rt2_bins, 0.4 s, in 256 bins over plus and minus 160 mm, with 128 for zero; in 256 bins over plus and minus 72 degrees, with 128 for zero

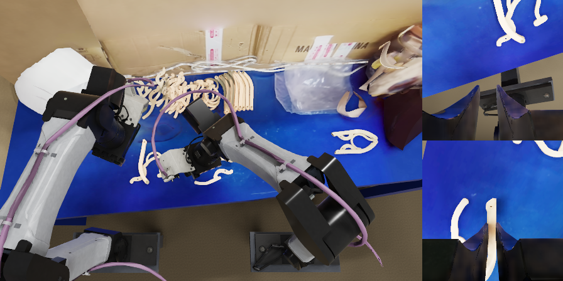R 214 22 34, -22 48 -85, 89 46 2, 8. L 211 208 139, 6 1 -100, -38 -92 -3, 19. Camera 56 -13 811, 28 0 -96, 0 -100 0

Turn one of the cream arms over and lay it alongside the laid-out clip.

0 128 128 128 128 128 128 255 128 126 129 127 127 127 202
